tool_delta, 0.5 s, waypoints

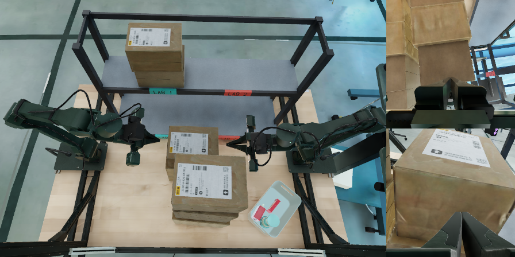R 146 749 293, -96 27 5, 0 -20 98, 0. L -106 738 303, 86 51 6, 2 -14 99, 0. Camera 1028, 2 90 43, 100 -3 0

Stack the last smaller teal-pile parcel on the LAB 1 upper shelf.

R499499506500500500500 L503496507500499500500
